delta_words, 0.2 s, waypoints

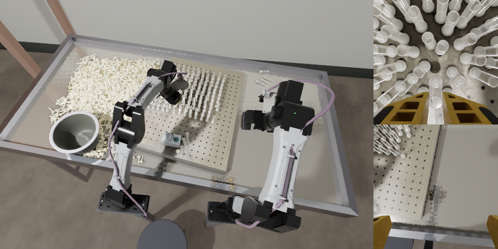R 278 607 353, 4 89 44, 100 -1 -8, 94. L -41 819 610, 28 93 24, 64 1 -77, 11. Camera 958, 2 87 49, 100 -2 0

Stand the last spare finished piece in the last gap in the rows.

R right 0 L left 1 down 3 tipaway 0 close 4
